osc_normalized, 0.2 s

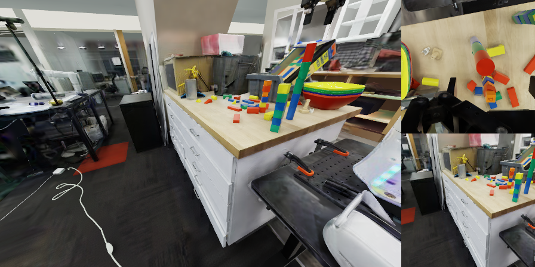R 335 -70 352, 0 0 -100, 17 99 0, 88. Camera -9 538 250, 82 -34 -47, -41 -91 -6

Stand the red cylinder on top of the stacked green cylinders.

done
